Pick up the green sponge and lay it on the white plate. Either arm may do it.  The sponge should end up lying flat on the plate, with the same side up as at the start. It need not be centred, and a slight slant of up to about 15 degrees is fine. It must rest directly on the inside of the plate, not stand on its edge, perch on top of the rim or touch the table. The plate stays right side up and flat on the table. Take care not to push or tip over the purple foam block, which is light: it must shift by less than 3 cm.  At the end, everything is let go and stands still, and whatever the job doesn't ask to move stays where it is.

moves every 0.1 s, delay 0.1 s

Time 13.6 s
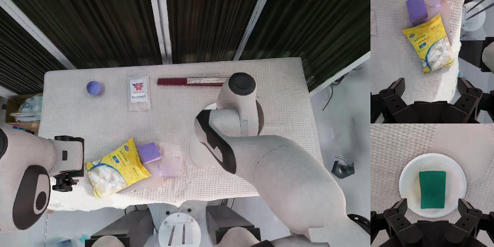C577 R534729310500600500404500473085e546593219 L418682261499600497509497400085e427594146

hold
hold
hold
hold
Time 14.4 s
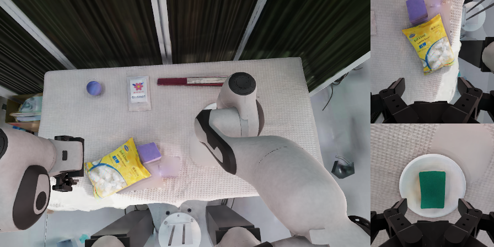C577 R534729309500600500404500473085e546593219 L418682261499600497509497400085e427594146

hold
hold
hold
hold
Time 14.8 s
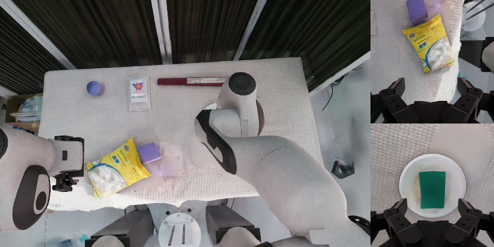C577 R534729309500600500404500473085e546593219 L418682261499600497509497400085e427594146

hold
hold
hold
hold
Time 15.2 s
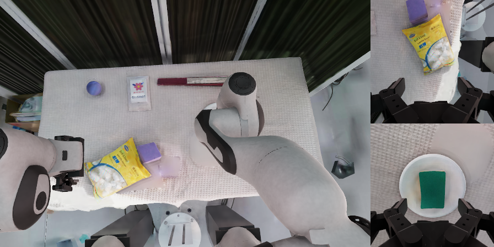C577 R534729309500600500404500473085e546593219 L418682261499600497509497400085e427594146

done
